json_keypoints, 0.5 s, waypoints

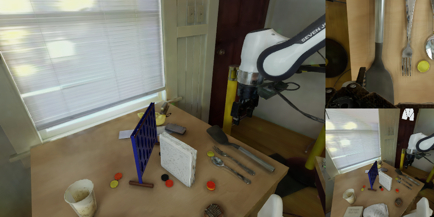R 415 -158 187, 0 0 -100, 47 88 0, 88. Camera 425 524 587, 41 -78 -47, -90 -44 -6
{"arm": {"points": [415.4, -158.5, 307.3, 389.9, -205.6, 187.2, 440.7, -110.5, 187.5]}}

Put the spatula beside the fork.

{"done": true}
